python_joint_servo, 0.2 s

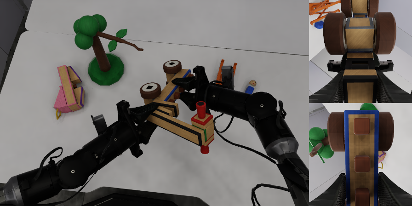R joints 16 97 -71 68 45 21, 382 -47 265, 36 78 -51, -55 -26 -79, 31. L joints -58 75 -48 -74 -16 -53, 284 7 315, 73 -61 -31, 55 26 80, 31. Camera 108 -23 870, 34 5 -94, 15 -99 0
right.servo_j([0.273, 1.702, -1.234, 1.190, 0.785, 0.365])
right.gripper.move(0.031)
left.servo_j([-1.007, 1.304, -0.845, -1.295, -0.283, -0.918])
left.gripper.move(0.031)

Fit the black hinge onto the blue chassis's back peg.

right.servo_j([0.272, 1.700, -1.233, 1.195, 0.791, 0.366])
right.gripper.move(0.020)
left.servo_j([-1.001, 1.306, -0.841, -1.259, -0.280, -0.954])
left.gripper.move(0.049)
